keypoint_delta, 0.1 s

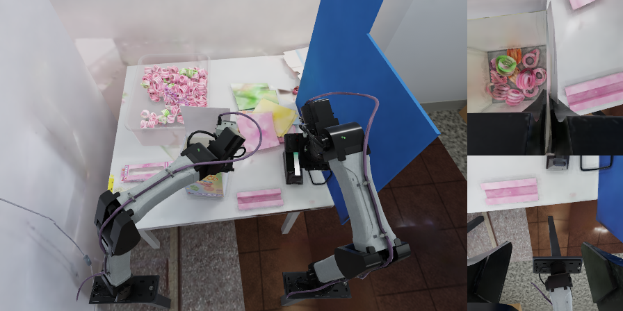R 209 673 390, 1 90 44, 100 -3 3, 87. L -30 785 475, 12 73 67, 99 -1 -16, 3. Camera 976, 0 84 54, 100 0 0

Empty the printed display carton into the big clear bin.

R500500500 L483435508515492503524497501
